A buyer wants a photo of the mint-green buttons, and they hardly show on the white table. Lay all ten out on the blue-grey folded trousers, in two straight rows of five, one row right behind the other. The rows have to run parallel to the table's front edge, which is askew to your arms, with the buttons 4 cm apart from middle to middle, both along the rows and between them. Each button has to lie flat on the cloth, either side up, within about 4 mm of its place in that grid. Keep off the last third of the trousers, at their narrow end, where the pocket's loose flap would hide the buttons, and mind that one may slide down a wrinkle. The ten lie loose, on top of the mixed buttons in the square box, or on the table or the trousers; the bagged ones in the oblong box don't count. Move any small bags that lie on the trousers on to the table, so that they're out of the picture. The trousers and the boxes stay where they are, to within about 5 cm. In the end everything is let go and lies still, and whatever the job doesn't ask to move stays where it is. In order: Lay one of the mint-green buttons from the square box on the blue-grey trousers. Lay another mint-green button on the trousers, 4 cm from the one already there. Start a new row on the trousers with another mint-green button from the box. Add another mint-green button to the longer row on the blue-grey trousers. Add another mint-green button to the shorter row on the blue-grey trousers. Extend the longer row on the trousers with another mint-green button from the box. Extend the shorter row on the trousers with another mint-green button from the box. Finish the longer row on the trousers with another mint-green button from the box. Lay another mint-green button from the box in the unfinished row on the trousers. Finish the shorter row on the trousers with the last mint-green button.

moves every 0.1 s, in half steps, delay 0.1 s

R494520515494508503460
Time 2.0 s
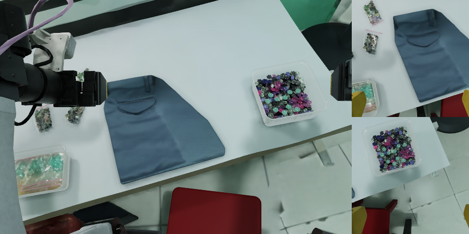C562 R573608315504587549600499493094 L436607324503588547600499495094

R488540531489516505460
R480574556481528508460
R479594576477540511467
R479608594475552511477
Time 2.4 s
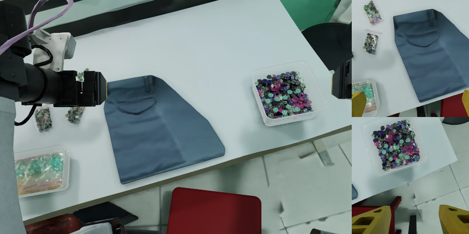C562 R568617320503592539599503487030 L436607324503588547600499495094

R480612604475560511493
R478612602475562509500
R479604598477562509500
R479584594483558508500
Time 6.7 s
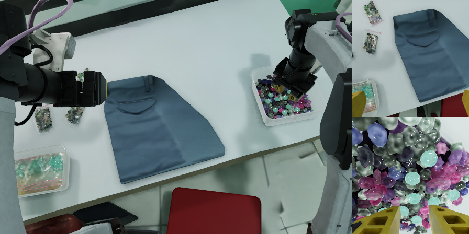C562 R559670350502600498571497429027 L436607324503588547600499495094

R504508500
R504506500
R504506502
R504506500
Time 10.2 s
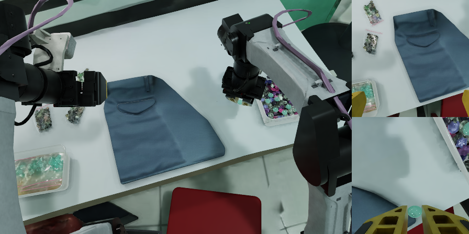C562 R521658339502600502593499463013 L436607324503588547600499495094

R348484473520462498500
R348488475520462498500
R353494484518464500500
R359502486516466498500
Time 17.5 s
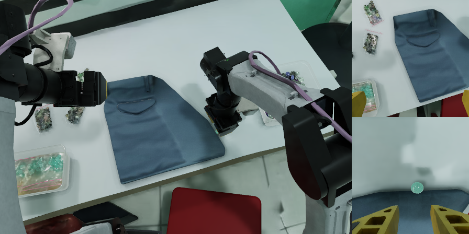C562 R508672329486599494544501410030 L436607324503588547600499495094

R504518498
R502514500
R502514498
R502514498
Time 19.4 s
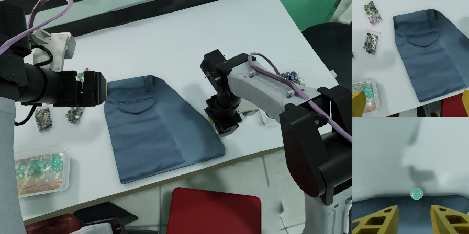C562 R508675329486599493545500411030 L436607324503588547600499495094

R500522500
R500516500
R500510500
R500506500
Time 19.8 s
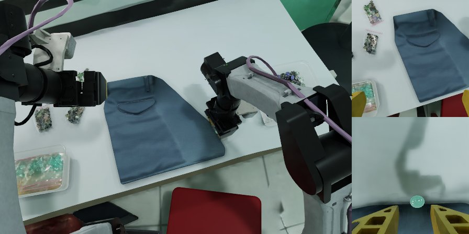C562 R508677329486599493545500411030 L436607324503588547600499495094

hold
hold
hold
hold
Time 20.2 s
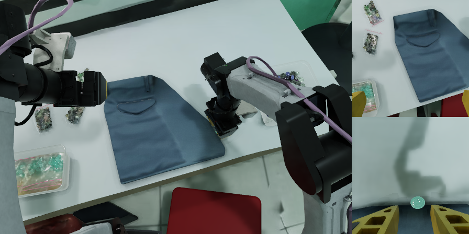C562 R508677330486599493545500411030 L436607324503588547600499495094

hold
hold
R504506500
R506510501
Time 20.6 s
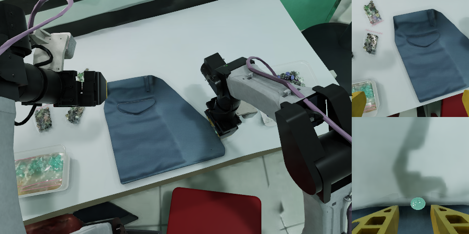C562 R508678330486599493545500411030 L436607324503588547600499495094

R506510501
R502506500
hold
hold
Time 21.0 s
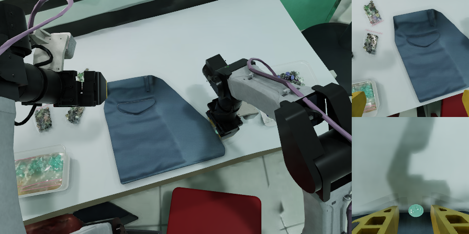C562 R509679329486599493545500411030 L436607324503588547600499495094

hold
hold
hold
hold
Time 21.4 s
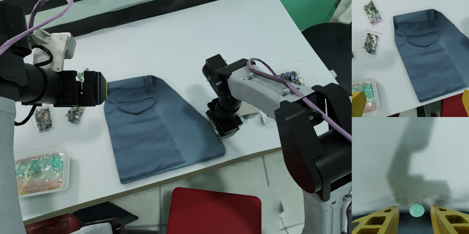C562 R509679330486599493545500411030 L436607324503588547600499495094

hold
R500502500
R500504500
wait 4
R500502498500500500478
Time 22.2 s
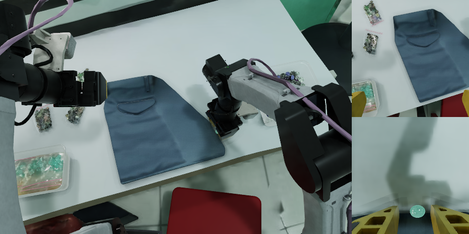C562 R509679330486599493545500411030 L436607324503588547600499495094

R500502498500500500478
R500500500500500500488
hold
hold
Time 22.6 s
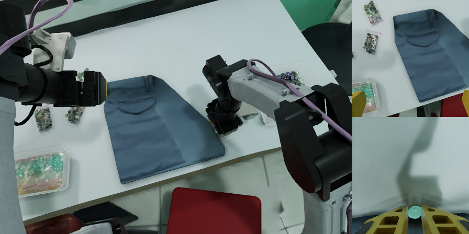C562 R509680329486599493545500411012 L436607324503588547600499495094

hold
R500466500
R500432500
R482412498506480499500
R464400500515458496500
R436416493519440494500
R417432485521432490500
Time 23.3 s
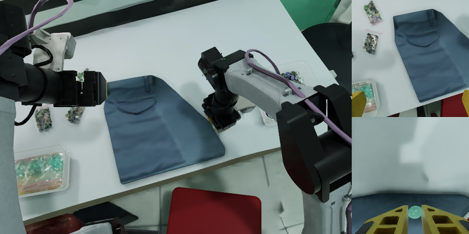C562 R506672330487599493554501416012 L436607324503588547600499495094

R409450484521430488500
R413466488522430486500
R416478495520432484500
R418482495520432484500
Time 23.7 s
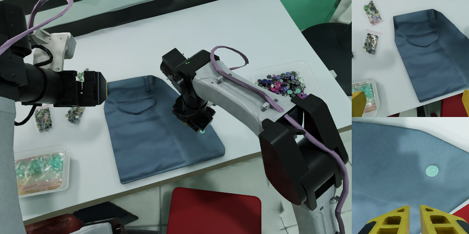C562 R487665326491600501584508446009 L436607324503588547600499495094

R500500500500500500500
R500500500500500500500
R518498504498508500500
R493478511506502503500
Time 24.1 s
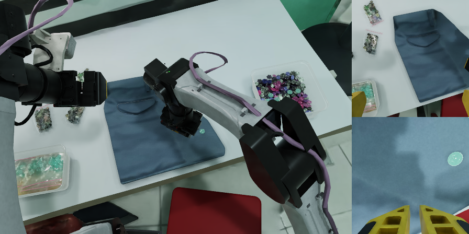C562 R484668324495600499589504454009 L436607324503588547600499495094

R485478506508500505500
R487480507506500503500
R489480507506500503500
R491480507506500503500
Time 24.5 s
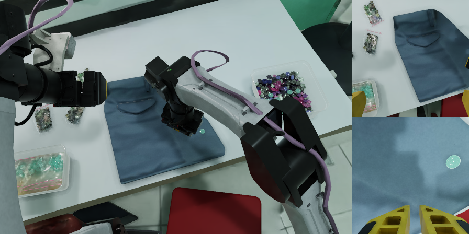C562 R484667325494600499588505454009 L436607324503588547600499495094

R491482509506502503500
R491482507506502503500
R493486505
R498496502502500500500
R500500498500500500500
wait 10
R512482503500484498514
R524468505502466496514
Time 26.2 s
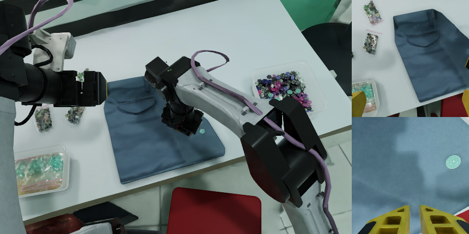C562 R484668325494600499589505455014 L436607324503588547600499495094

R543464511503450494508
R560460519505440492500
R570470524507440493500
R570476524509440493500
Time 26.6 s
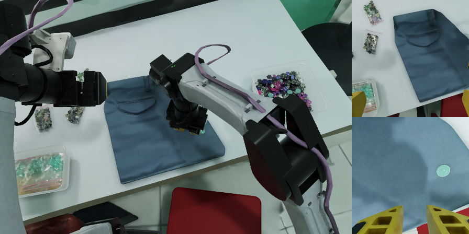C562 R489667325497600497597502474022 L436607324503588547600499495094

R551490514509444495500
R531506508509448495500
R515512506508456497500
R507510511508464497500
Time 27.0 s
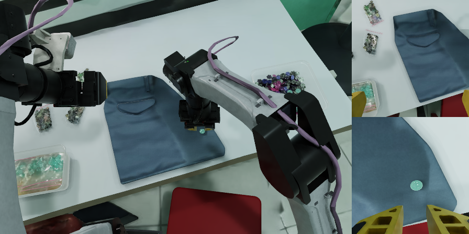C562 R497669326501600496600499499022 L436607324503588547600499495094

R502498514510476499500
R500492514510486501500
R503492510506492501500
R503490508506496501500
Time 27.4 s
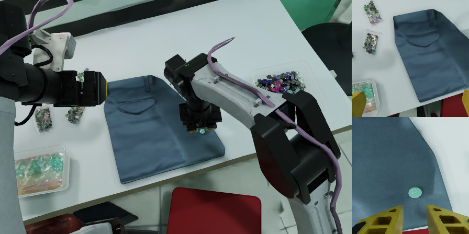C562 R497671326501600498599499510022 L436607324503588547600499495094

R503488508506498501500
R503488508
R505488507
R505486507
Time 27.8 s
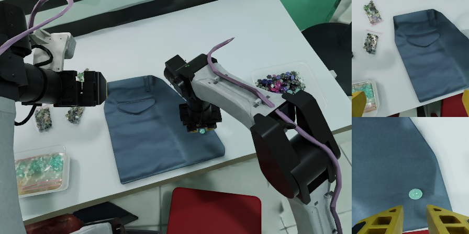C562 R497671326501600498599499511022 L436607324503588547600499495094

R505486507
R503486506
R505486507
R505486507
R505486507
R503484506
R503484508
R503484506
R503484506
R501484506
R501484506
R501484506
R503484506
R503484506
R501486506
R500486504
R500488504
R502486504
R501498506
R501508506
R499512506
R501514506
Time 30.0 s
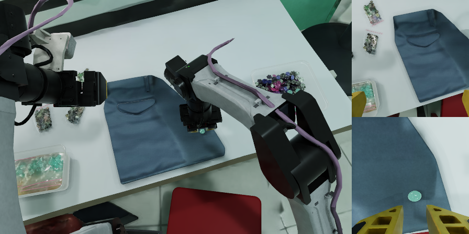C562 R497672327501600499599499511022 L436607324503588547600499495094

R499512508
R499514508
R501516506
R502518504
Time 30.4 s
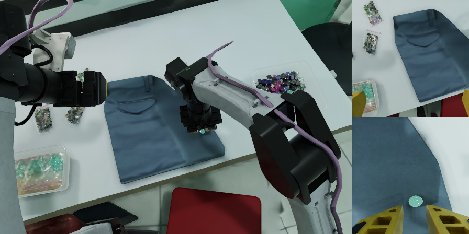C562 R497673327500600501599500511022 L436607324503588547600499495094

R502520502
R502518502
R502516502
R504514502
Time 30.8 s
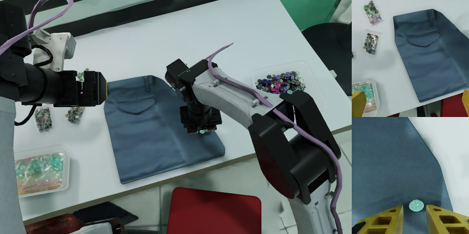C562 R497675327500600501599500512022 L436607324503588547600499495094

R504512502
R504512502
R504512502
R504512500
R504512500
R504512500
R504510500
R504510500
R504510500
R504510500
R504510500
R504510500
R502510500
R502510500
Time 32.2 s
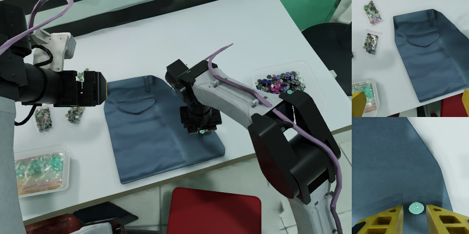C562 R497675327500600501599499512022 L436607324503588547600499495094

R502506500
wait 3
R502506500
R504508502
R502508502
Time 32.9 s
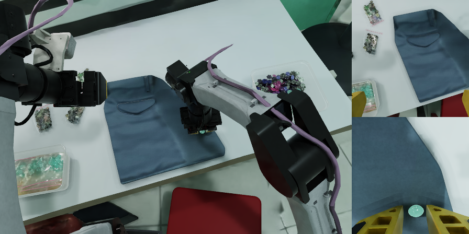C562 R497676328501600501599499512022 L436607324503588547600499495094

R502506500
R500504500
hold
hold
R500502500498500498486
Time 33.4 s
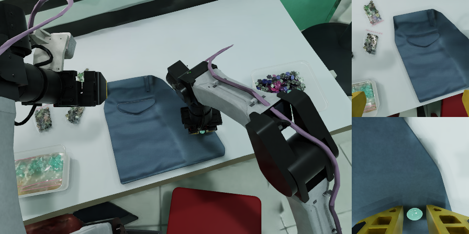C562 R497677328501600501599499512022 L436607324503588547600499495094

R500502500500500498486
R500502500500500500493
hold
hold
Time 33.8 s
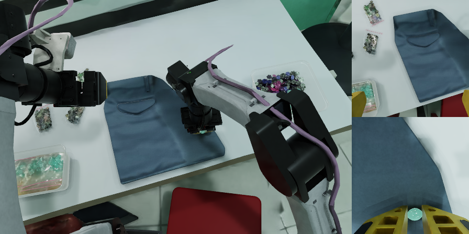C562 R497677328501600501599499512013 L436607324503588547600499495094

hold
R500502500500500500505
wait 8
R500468500
R500434500
R470418497504490500500
R438408495508480503500
R405428485512470503500
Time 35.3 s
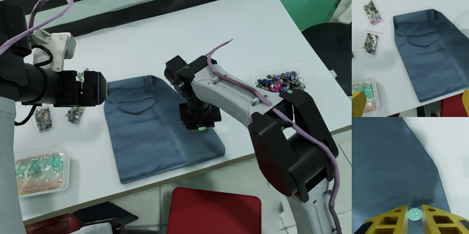C562 R494669330500600504599500514013 L436607324503588547600499495094

R380452473510464503500
R381476469508466501500
R390482476508470499500
R405478483508474499500
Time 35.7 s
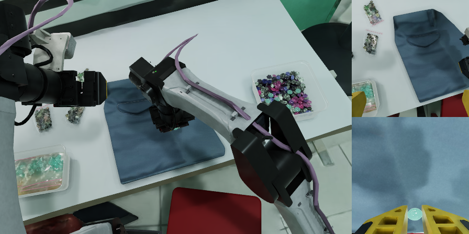C562 R474666325497600509595500533013 L436607324503588547600499495094

R411472488510476501500
R447474490506484501500
R477480489502492498500
R501484490
